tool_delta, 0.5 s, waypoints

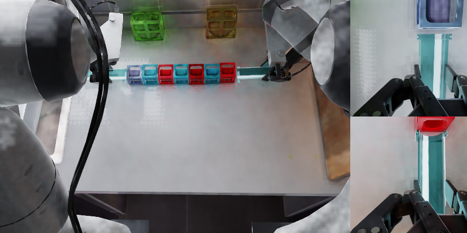R 207 882 492, -38 93 0, 1 0 100, 37. L -260 887 502, 14 99 0, -2 0 -100, 38. Camera 912, -6 92 38, 100 7 0

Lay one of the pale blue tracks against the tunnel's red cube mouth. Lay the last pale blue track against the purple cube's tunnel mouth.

R504500504500500500463 L505504503500501502462
